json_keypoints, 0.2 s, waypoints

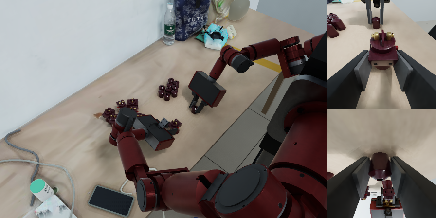R 399 -65 22, 13 48 -87, -97 26 0, 29. L 416 100 37, -19 -81 -55, -97 23 0, 33. Camera 77 584 895, 38 -50 -78, -79 -61 0
{"right": {"points": [383.6, -122.8, 126.3, 422.6, -71.6, 22.1, 375.6, -58.9, 22.1]}, "left": {"points": [439.3, 197.3, 102.2, 390.4, 105.7, 36.4, 442.5, 93.4, 36.6]}}

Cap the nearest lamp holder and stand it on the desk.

{"right": {"points": [384.0, -123.1, 126.2, 417.0, -70.3, 22.0, 381.8, -60.8, 22.1]}, "left": {"points": [439.8, 196.7, 103.1, 397.7, 103.3, 37.5, 435.9, 94.3, 37.7]}}
